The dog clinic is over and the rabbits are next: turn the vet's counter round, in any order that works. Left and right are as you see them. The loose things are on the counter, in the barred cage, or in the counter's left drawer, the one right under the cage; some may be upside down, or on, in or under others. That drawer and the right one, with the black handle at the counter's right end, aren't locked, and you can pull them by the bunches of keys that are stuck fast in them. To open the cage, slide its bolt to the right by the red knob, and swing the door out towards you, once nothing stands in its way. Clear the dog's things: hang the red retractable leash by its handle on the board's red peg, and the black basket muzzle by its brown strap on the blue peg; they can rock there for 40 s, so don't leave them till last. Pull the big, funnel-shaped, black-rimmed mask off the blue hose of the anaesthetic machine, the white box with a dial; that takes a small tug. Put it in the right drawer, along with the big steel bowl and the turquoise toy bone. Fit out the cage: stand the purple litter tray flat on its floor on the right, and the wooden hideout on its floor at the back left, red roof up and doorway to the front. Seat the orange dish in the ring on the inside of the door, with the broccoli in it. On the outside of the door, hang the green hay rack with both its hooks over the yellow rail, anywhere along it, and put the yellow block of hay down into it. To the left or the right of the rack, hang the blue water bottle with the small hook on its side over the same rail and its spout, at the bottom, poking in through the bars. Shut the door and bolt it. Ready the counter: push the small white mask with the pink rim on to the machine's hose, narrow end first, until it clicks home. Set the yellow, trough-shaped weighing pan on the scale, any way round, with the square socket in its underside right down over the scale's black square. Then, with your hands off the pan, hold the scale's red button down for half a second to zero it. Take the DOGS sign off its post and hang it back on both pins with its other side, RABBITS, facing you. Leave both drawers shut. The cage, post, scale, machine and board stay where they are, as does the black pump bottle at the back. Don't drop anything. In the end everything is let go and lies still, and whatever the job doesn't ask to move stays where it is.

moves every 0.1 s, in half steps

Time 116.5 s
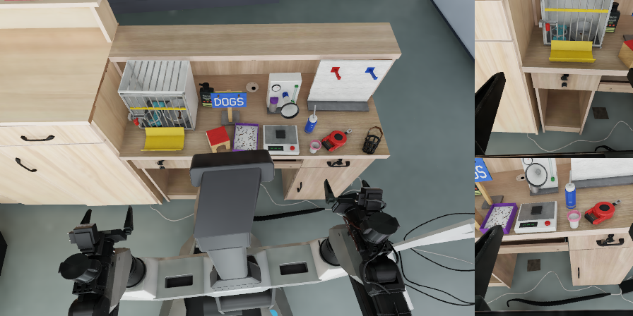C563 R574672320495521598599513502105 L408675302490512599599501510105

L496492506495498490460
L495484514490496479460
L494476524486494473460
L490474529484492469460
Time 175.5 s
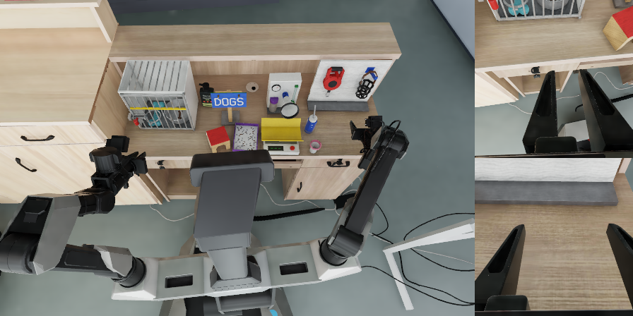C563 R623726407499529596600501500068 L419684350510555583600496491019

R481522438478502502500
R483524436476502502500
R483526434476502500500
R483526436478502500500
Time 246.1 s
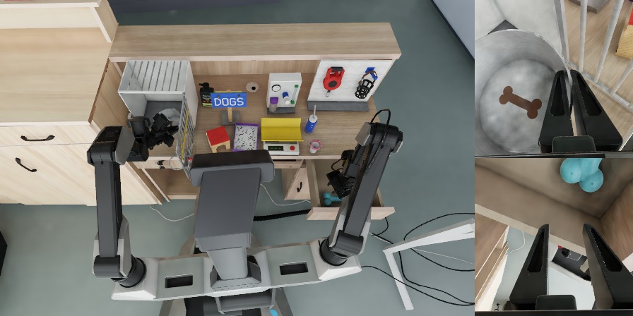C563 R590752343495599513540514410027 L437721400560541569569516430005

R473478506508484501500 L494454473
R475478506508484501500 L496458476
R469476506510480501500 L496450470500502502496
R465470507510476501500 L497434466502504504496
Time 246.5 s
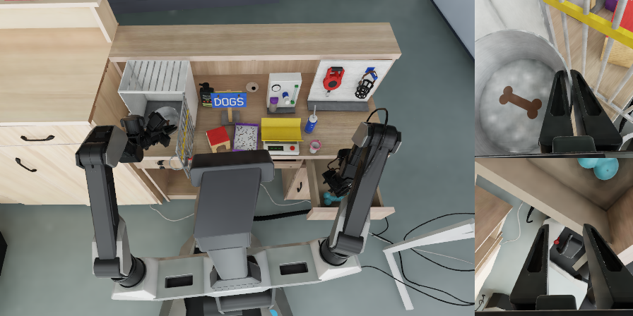C563 R585748344492598517551519416027 L436711394561541568569517429005

R475478506508484501500 L498450480
R475478508508484501500 L498456478502502504496
R468476503508480501500 L498452470500504506496
R463470505510476501500 L501438466500506506496
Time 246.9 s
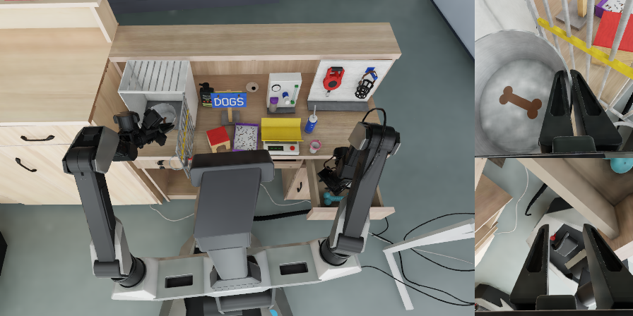C563 R580744345490597521561523424027 L436701389561542567566520428005

R474478504508484501500 L500448480502504504496
R473478506508484501500 L500456474502504504496
R469474506508480501500 L501452466500506506496
R463470505510476501500 L501440458500506506496
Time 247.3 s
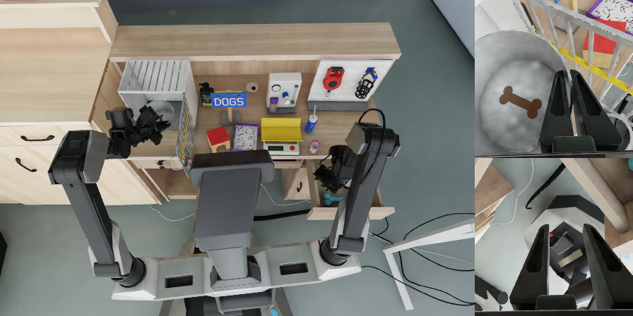C563 R575739346487596524570526434027 L437691384562544565563522425005

R474478504508484501500 L500452476504504504496
R474478502506484500500 L506460470504506504496
R468476501508478501500 L514462457500508506496
R461470505510474503500 L518450449501510508496
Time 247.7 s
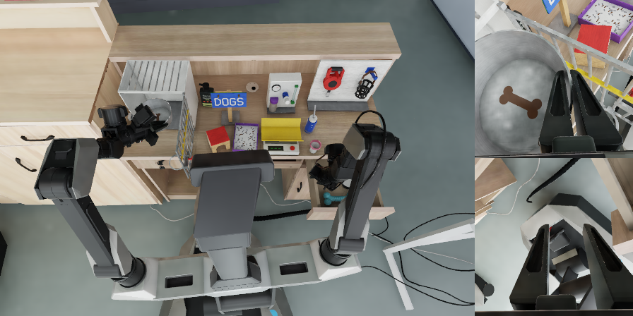C563 R570735346483595527578529445027 L438682377563545563559526423005

R474478504506484502500 L515460469504506504496
R476478504506486500500 L530476472504508504496
R469474506510480501500 L549486468504510506496
R463468507512474501500 L564484459503516508496
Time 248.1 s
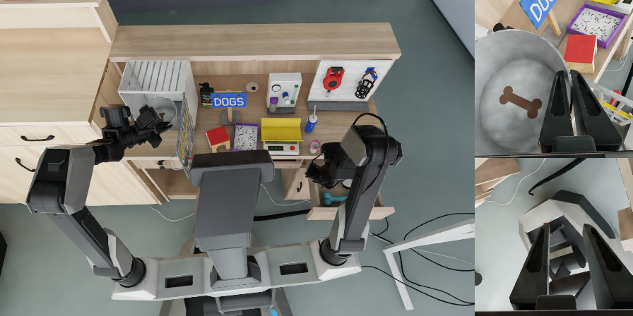C563 R565731346479594528584532457027 L445676371565545561552531421005

R473478506508484501500 L540486473504510506496
R475480506506486500500 L543496483504508504496
R473478506508482501500 L559506485504510504496
R469472508510480501500 L576506482504514502496
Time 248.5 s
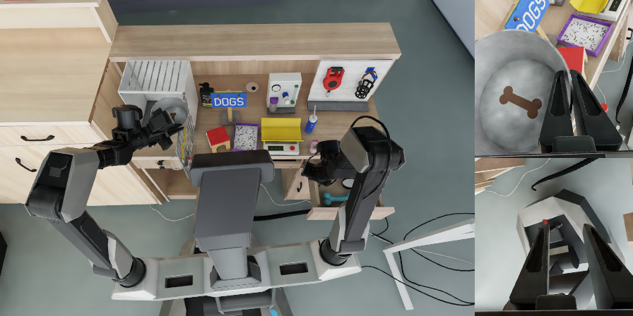C563 R560727347476593529589533468027 L455674367568545558546536419005

R477480506506486502500 L551508486502510502496
R488490505504494502500 L548514496500506502496
R496496504 L562520503500506504496
L576522502500508502496
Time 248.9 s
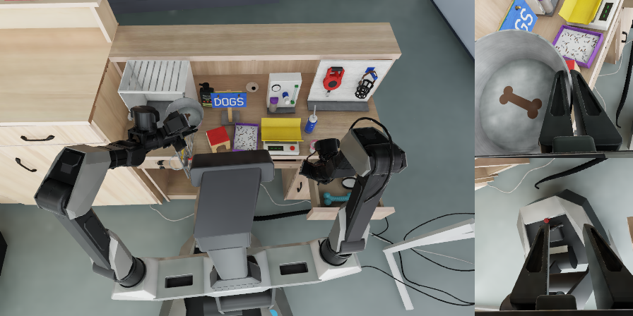C563 R558725347474592530590534472027 L467675367570545555541537417005

L552516500498506502496
L546524508496504502496
L553528516
L563540519494502502496
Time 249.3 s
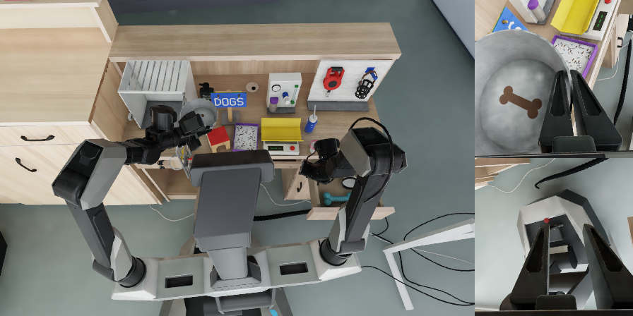C563 R558725347474592530590534473027 L477679369571546553539536415005

L548532508494502502496
L544532508496500502496
L553532510496500502496
L567540509496502502496
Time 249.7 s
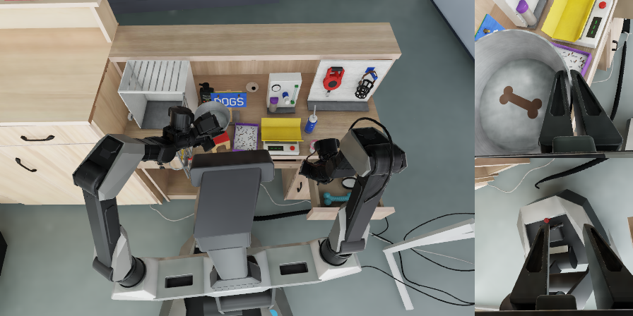C563 R558725347474592530590534473027 L487685371571548551539534414005

L544534504
L542534501496502502496
L552534504496500502496
L564544501
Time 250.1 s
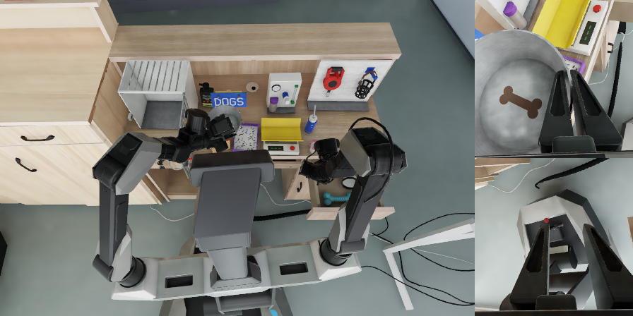C563 R558725347474592530590534473027 L497691371571550550538532413005

L546536496
L543536493496502502496
L551534494
L561544491498500502496
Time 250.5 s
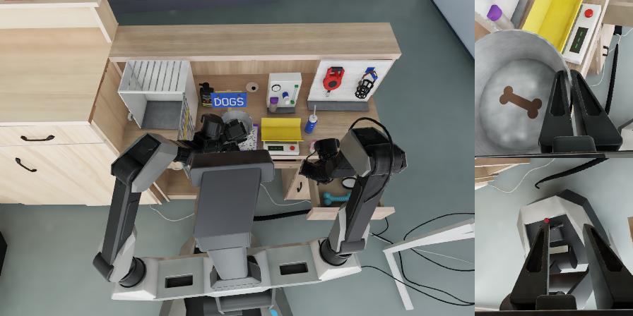C563 R558725347474592530590534473027 L506698370571551548538530413005

L545536488
L541536487496502504496
L547538488
L555548484
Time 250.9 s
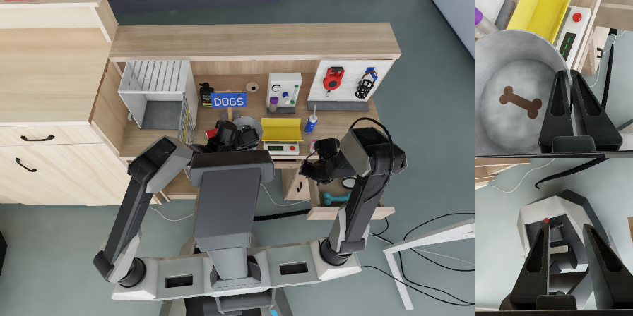C563 R558725347474592530590534473027 L516705368571553547537529412005

L541536483498502502496
L540538481
L546538480498500502496
L552548474
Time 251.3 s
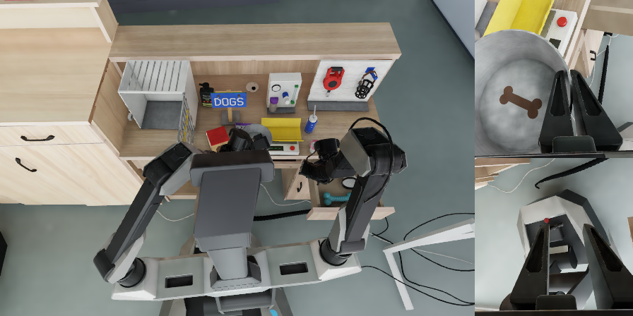C563 R558725347474592530590534473027 L524712365571554546536528411005

L538536477
L534538477496502502496
L540540475
L547550470
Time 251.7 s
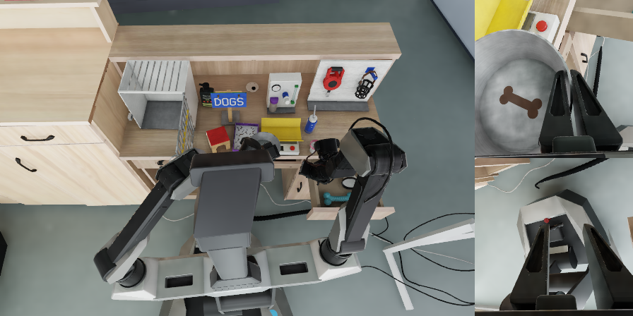C563 R558725347474592530590534473027 L532719360571555545536527411005

L534538473
L535538469498502504496
L537538469
L537544467
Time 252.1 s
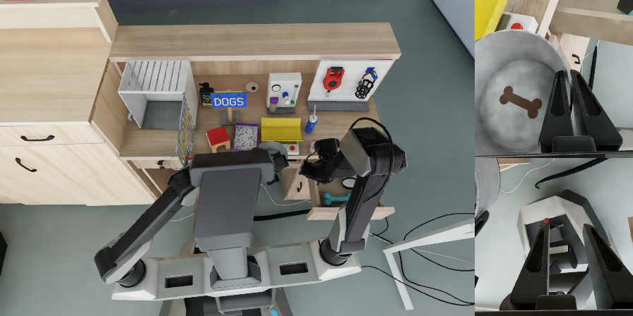C563 R558725347474592530590534473027 L540726354570556544535526410005

L531540468
L522534474
L518524481498498502496
L515520485
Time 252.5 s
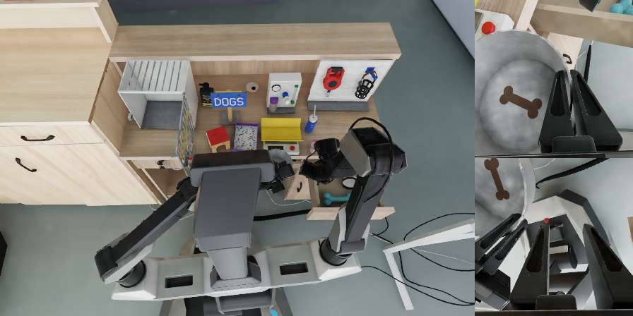C563 R558725347474592530590534473027 L544732349570557543535526410005

L513520483
L509520485
L507516489
L507512493
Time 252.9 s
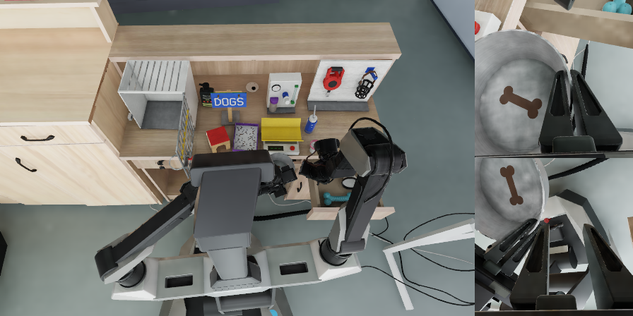C563 R558725347474592530590534473027 L546735347570557543534525410005

L507512493
L507512491
L507512493
L504506496
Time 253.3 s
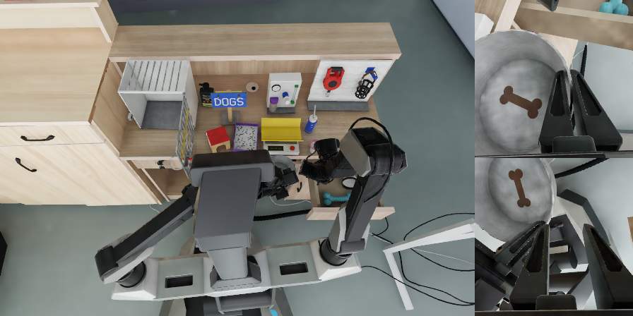C563 R558725347474592530590534473027 L548736345570557543534525410005

L500504500
L498504502
L498504502
L498504500
hold
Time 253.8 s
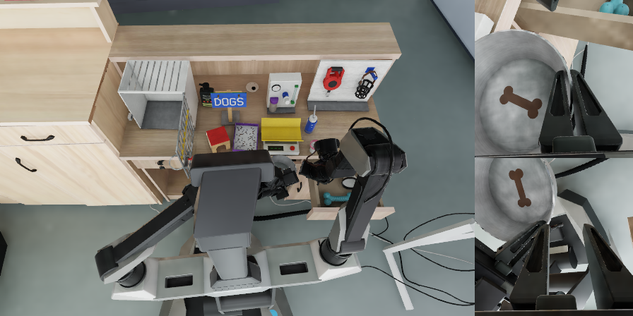C563 R558725347474592530590534473027 L548736345570557543535526410005

hold
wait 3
R485522511500500496500
R472538520501500492500
R475538508496498494500
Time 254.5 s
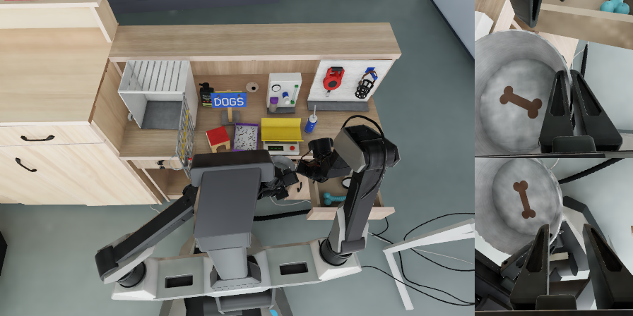C563 R555728351477592532591533473027 L548737345570557543535526410005

R482538503494498498500
R485538507
R485536507496498498500
R490532503
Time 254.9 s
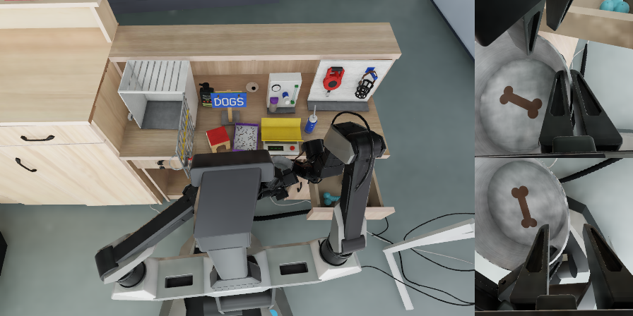C563 R553734352478592531591531473027 L547737345569558543535525410005

R494522502
R496518502
R498518504
R498518504
